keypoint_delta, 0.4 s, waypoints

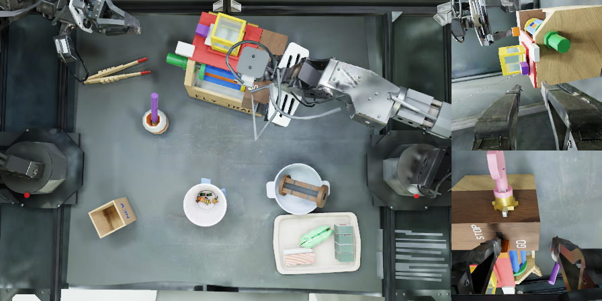R 80 719 170, -39 91 12, -30 0 -95, 64. L -190 707 307, 95 15 -28, -13 99 8, 21. Camera 910, 0 100 6, 100 0 0

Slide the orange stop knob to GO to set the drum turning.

R511497496495496506494497496 L500500500501495499499504500
